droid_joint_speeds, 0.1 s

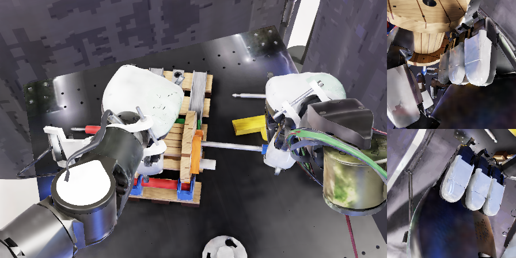R joints -12 -66 44 117 73 -147, 424 -119 110, 11 49 -86, -91 39 10, 11, tips 33 88 68, 33 51 73, 25 75 6, 39 75 -6, 52 74 -22. L joints 18 -70 58 87 25 -13, 489 38 116, 6 -29 -96, 90 -39 17, 45, tips 22 -103 71, 21 -32 73, 23 -72 9, 39 -70 -3, 56 -67 -12. Camera 171 74 698, 47 -14 -87, -29 -96 0

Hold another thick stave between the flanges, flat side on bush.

[0.00, -0.08, 0.06, 0.01, 0.03, 0.01, 1.00, 0.000, 0.000, 0.000, 0.000, 0.000, 0.000, 0.000, 0.000, 0.000, 0.000, 0.000, 0.000, 0.000, 0.000, 0.000, 0.00, 0.00, 0.00, 0.00, 0.00, 0.00, 1.00, 0.000, 0.000, 0.000, 0.000, 0.000, 0.000, 0.000, 0.000, 0.000, 0.000, 0.000, 0.000, 0.000, 0.000, 0.000]
